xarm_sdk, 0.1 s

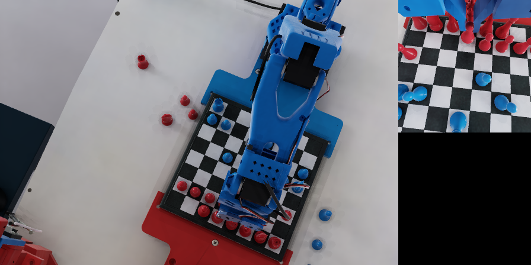R 245 20 52, 4 1 -100, 6 -100 -1, 4. Camera 335 -12 725, -24 -10 -97, -40 92 0
arm.set_servo_cartesian([245.3, 19.9, 52.4, -179.7, -2.4, 3.2])
arm.set_gripper_position(44)

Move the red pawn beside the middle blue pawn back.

arm.set_servo_cartesian([245.5, 18.8, 43.2, -179.7, -1.5, 3.2])
arm.set_gripper_position(0)
